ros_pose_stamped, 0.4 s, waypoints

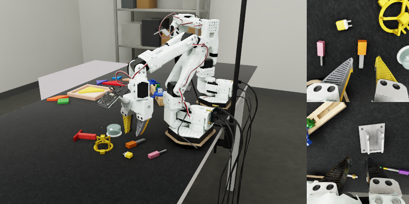R 157 -238 113, 2 0 -100, 11 -99 0, 15. L 93 203 40, 1 0 -100, 96 -29 1, 28. Camera -224 738 340, 42 -84 -35, -89 -45 0
right_pose: {position: {x: 0.1568, y: -0.2381, z: 0.1134}, orientation: {x: 0.998, y: 0.056, z: 0.012, w: 0.001}}
right_gripper: {position: 0.0151}
left_pose: {position: {x: 0.0934, y: 0.2033, z: 0.0400}, orientation: {x: 0.804, y: 0.595, z: 0.002, w: 0.002}}
left_gripper: {position: 0.0279}

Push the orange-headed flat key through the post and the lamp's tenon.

right_pose: {position: {x: 0.1570, y: -0.2379, z: 0.1136}, orientation: {x: 0.998, y: 0.056, z: 0.012, w: 0.001}}
right_gripper: {position: 0.0142}
left_pose: {position: {x: 0.0961, y: 0.2152, z: 0.0310}, orientation: {x: 0.806, y: 0.592, z: 0.005, w: 0.002}}
left_gripper: {position: 0.0267}
